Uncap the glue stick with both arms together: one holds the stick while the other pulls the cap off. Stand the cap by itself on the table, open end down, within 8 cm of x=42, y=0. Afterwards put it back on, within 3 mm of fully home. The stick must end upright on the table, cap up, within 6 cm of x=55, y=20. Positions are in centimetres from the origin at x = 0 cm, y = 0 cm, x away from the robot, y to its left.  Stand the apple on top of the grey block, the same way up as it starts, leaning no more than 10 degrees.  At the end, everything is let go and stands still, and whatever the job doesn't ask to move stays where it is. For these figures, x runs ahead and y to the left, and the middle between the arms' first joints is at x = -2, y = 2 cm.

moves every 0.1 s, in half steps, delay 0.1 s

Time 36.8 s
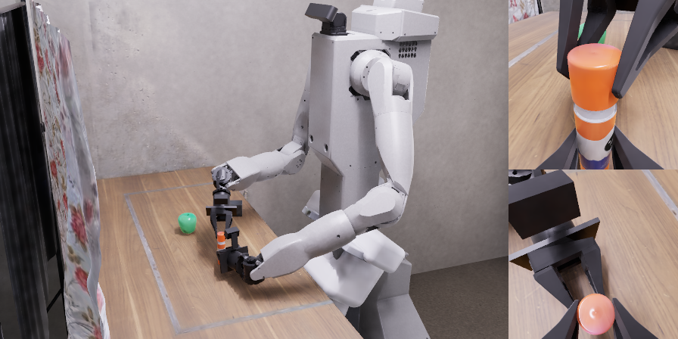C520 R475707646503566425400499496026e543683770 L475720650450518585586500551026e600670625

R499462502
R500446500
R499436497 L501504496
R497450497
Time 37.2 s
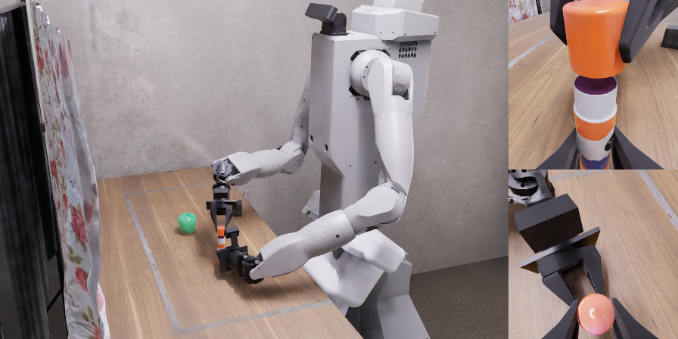C520 R475700647503567425400499496026e542682770 L474720651450518585586500550026e600670625

R496466499
R500490500
R500502500e511502493
R502512501e515504493
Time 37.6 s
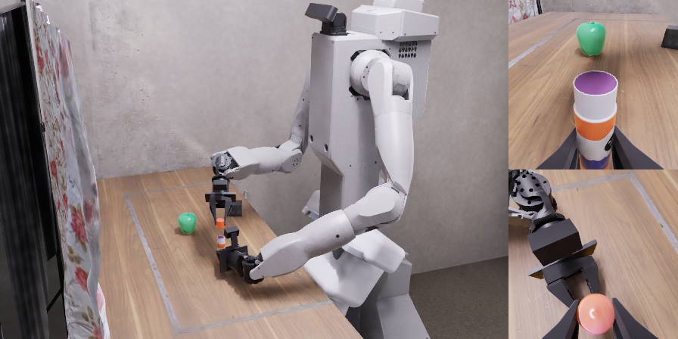C520 R475695646502566425400499496026e540682770 L474720651450518585586500550026e600670625

R503516499
R506518496
R503516497
R501512496
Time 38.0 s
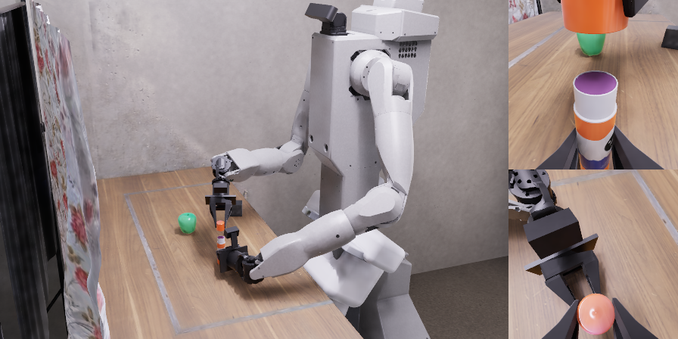C520 R475698647503567426400499495026e541682770 L474720651450518585586500551026e600670625

R501512496
R501508496
R503502497
hold
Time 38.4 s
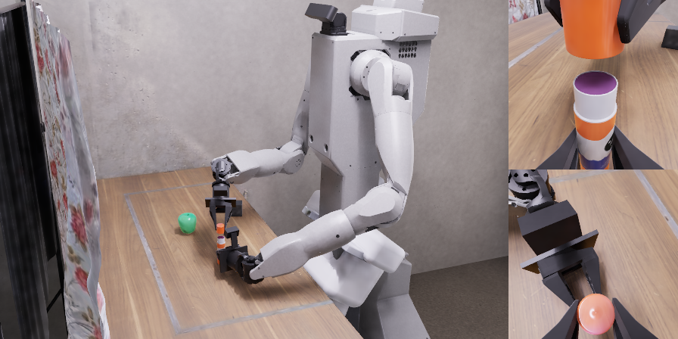C520 R475700647503567426400499495026e542682769 L474720651450518585586500551026e600670625

hold
hold
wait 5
R500502500498500499490
R499504502496500500490
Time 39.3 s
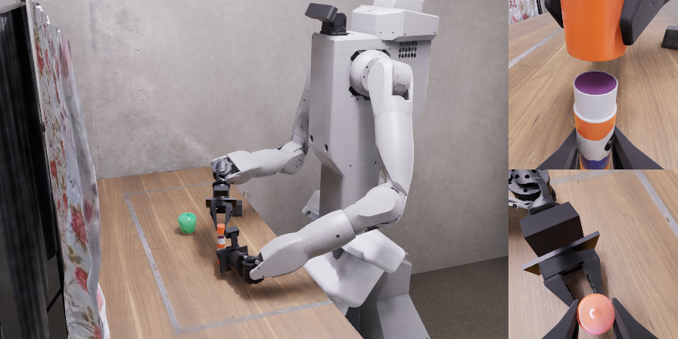C520 R475700646503566425400499495026e543682769 L474720651450518585586500551026e600670625

R499510502496502500490
R499516504494502500490
R501518503494500500490
R501522503
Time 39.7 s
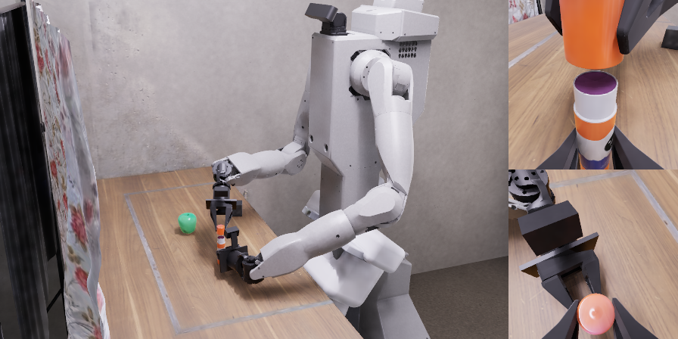C520 R475701646502563422400498496026e544683770 L474720651450518585586500551026e600670625

R499518502498500499490
R499514502
R500514500
R500516500
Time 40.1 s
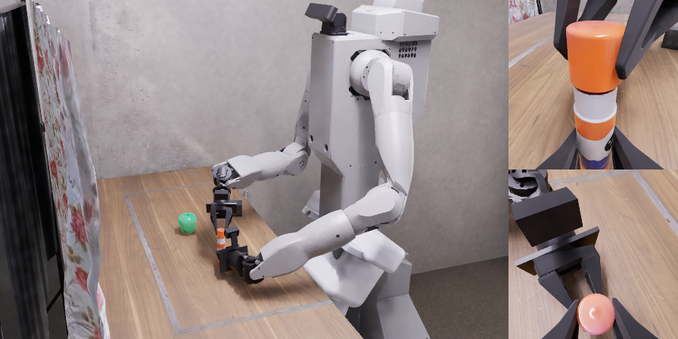C520 R475704647502562422400498496026e546683770 L474720651450518585586500551026e600670625

R500512500
R500508500
R500506500
Re493500508
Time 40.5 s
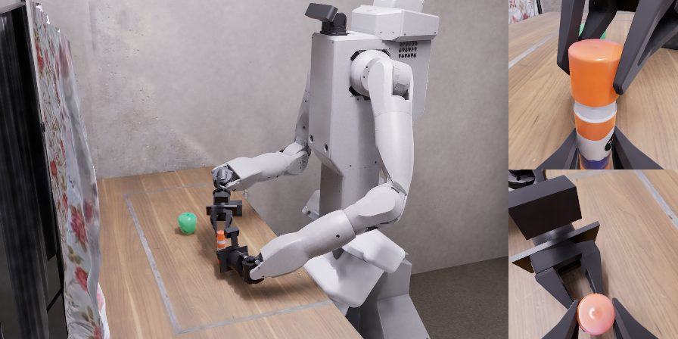C520 R475706647502562422400498496026e546684770 L474720651450518585586500551026e600670625

Re493500508
hold
hold
hold
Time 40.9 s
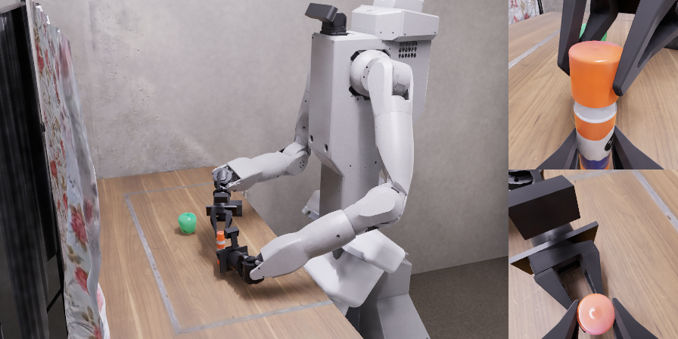C520 R475707646501561421400498497026e546684770 L474720650450518585586500551026e600670625

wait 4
R499504502
R499508502
R500518504
R502526505
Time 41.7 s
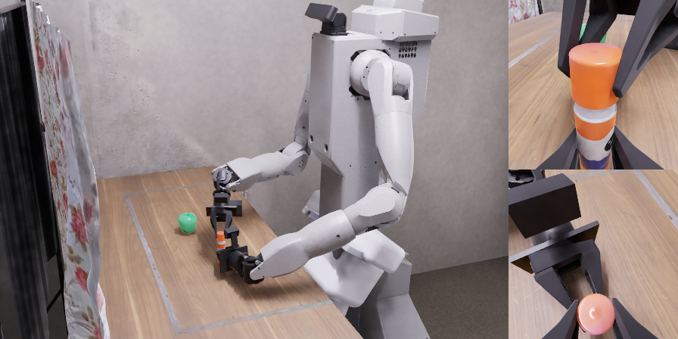C520 R475707647502561421400498496026e546683771 L474720650450518585586500551026e600670625

R502534507
R505548510
R506558513
R507566515507502498490
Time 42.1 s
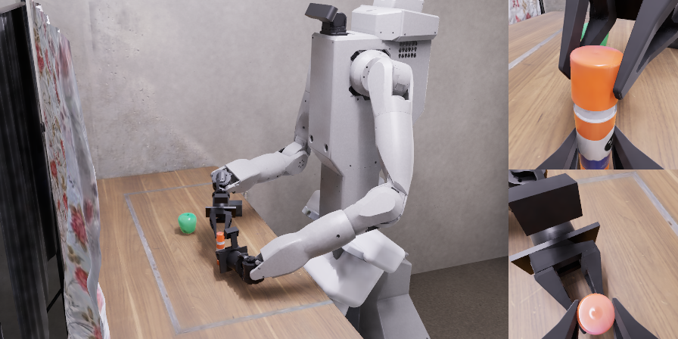C520 R475707646503558418400497494026e546683771 L474720649449518584586500552026e600670625

R508568518509504499490
R509570521511506498490
R508558520511504498490
R508550518511504498490e503502514
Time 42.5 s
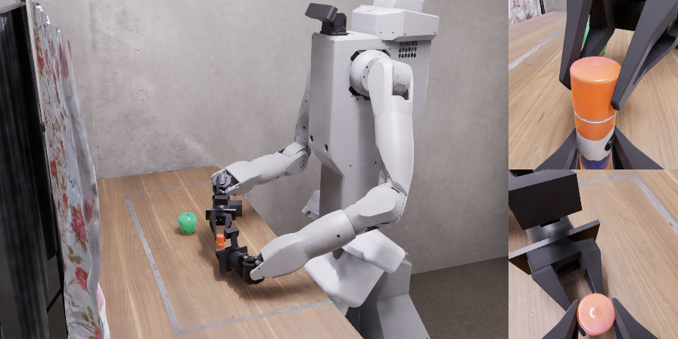C520 R475709646503556417400497495026e546684771 L474720649449518584586501552026e600670625

R507532515511502498490e497502514
R504518512511502500490
R503504510511502500490
R500490506508502501490
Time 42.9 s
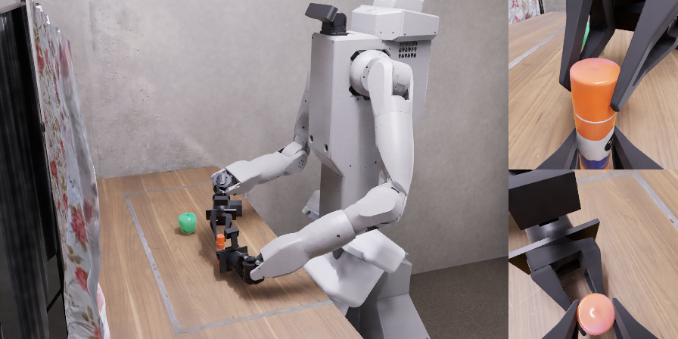C520 R475709646503558419400498496026e545683772 L474720650450518585586500551026e600670625

R499486504 L497502497
R496482499 L497502497
R496488499 L499502497
R497490497
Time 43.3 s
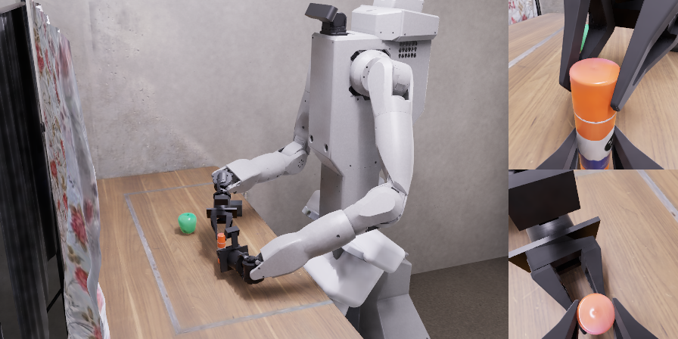C520 R475709647502561421400499496026e545683772 L475720651451517585586499550026e600670625

R499490497
R499492497
R499492497
R499492497
R499492497
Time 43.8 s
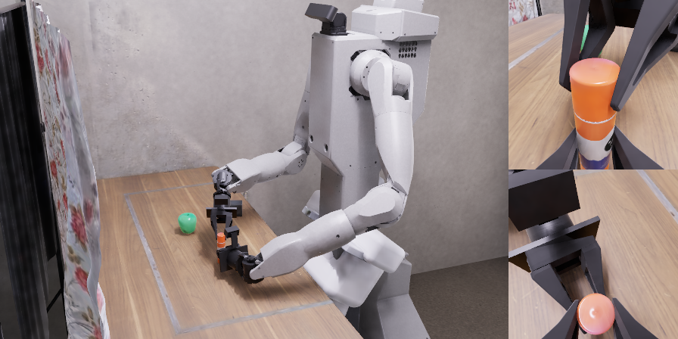C520 R475708647502562421400499496026e545683772 L474719651450517585586500550026e600670625

R501494498
R501496498
R501496498
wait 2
R498498499500500500535 L501502498500500500534
R500498500500500500535 L501502498500500500534
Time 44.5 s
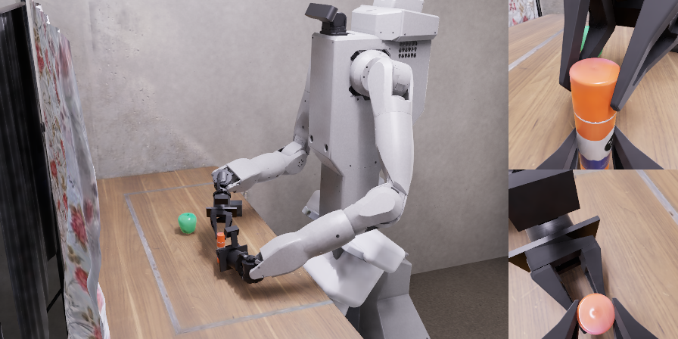C520 R475708647502562422400498497030e545683772 L474719651450517585586500550029e600670625

R500500500500500500530 L501500498500500500530
R500508500501500498510 L497490503503502503509
R502510501 L499492504
R503510503 L499494504
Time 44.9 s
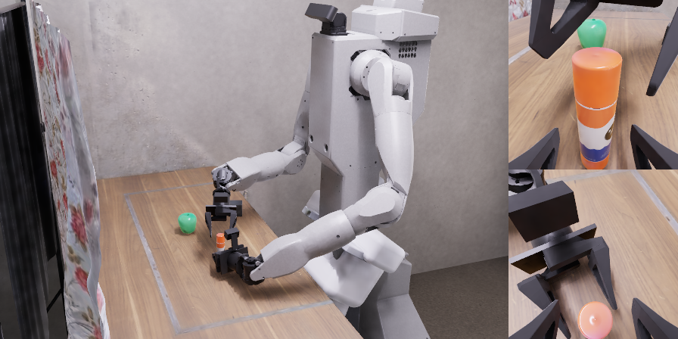C520 R475707647501561421400498496059e544683772 L475721650450518585586500551058e600670625

R501506503 L499496502
R500498506 L501496496
R500492513 L505496491
R496484528502502501500 L511496481
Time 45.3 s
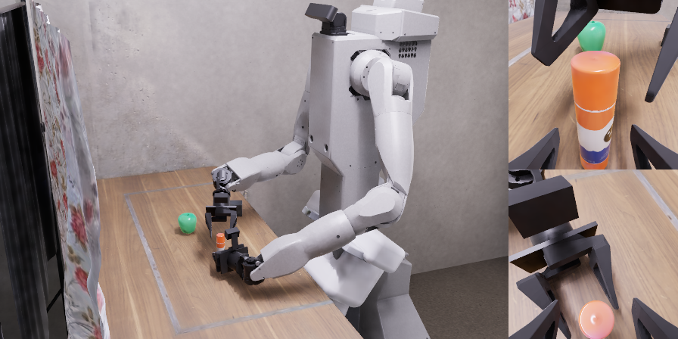C520 R475707647502561421400498496059e544683772 L475721650450517585586500550058e600670625

R494478545504504500500 L517494470
R481482563504504500531 L522488459498498499531
R471488573504504500531 L524486458498498499531
R472496564504504500519 L524490468500500500518
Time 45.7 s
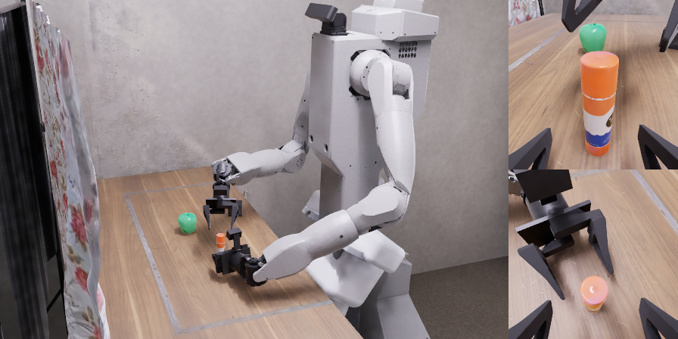C520 R473702657501563422400499497086e543684779 L477718643450517585586501551087e602668622

R473500562 L523486472
R472502564504502501500 L521478472
R467502571 L522472470
R474504554 L516480474
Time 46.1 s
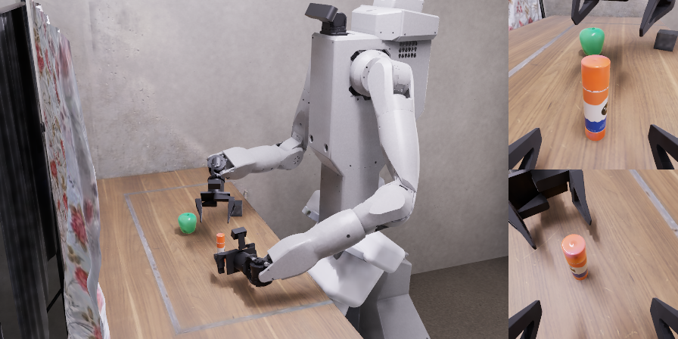C520 R468702667500564424400499499089e542683786 L481714639450517585586501551088e606666619

R470502553504502500500 L515482478
R472500558 L518480481
R468500565503502499500 L520476480
R470502553 L515484482
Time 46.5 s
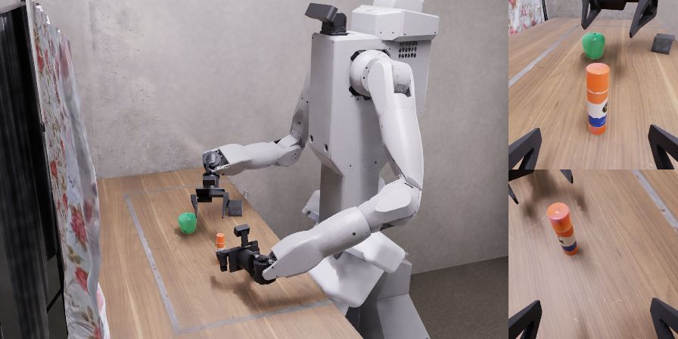C520 R463702677501566425400500499089e540682793 L483710635450517585586501551088e608664616

R469504555 L511490483
R474502559502502501500 L507494492
R471504568504502500500 L508492495
R476504555 L508496496
